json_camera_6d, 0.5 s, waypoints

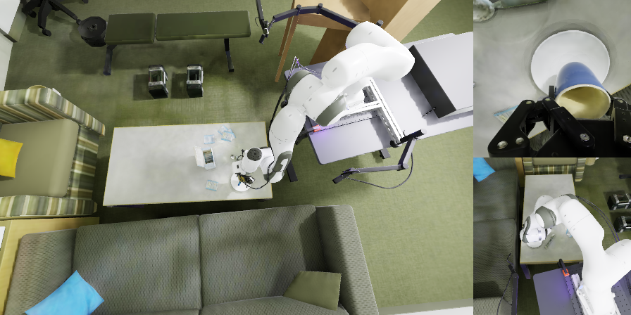R 34 136 1176, -15 44 88, 76 62 -18, 62. Camera 1251, 0 -28 -96
{"arm": {"position": [0.034, 0.136, 1.176], "rotation": [0.627, -0.649, 0.431, 0.764, 0.620, -0.177], "gripper": 0.062}}

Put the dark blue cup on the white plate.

{"arm": {"position": [0.024, 0.155, 1.220], "rotation": [0.655, -0.625, 0.425, 0.739, 0.646, -0.190], "gripper": 0.022}}
